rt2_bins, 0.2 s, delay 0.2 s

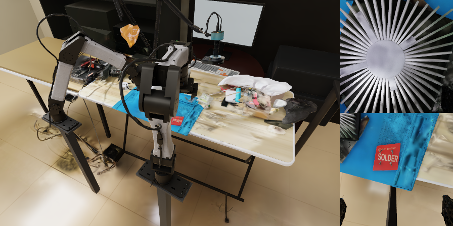R 289 -216 181, 22 9 -97, 37 -93 0, 94. L 336 -24 35, 20 -34 -92, -85 -53 1, 93. Camera -328 -538 702, 64 39 -66, 52 -85 0

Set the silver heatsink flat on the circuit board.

0 128 128 128 128 128 128 0 129 128 130 128 127 128 92
